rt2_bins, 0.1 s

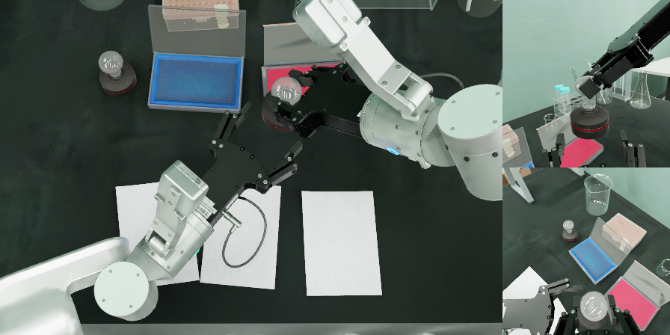R 444 -26 227, 46 61 -65, 79 -61 0, 34. L 422 -5 154, 80 -60 -1, -60 -80 4, 71. Camera 150 8 859, 31 1 -95, 4 -100 1

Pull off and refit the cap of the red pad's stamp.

0 127 129 128 129 129 128 255 129 127 128 128 128 128 1
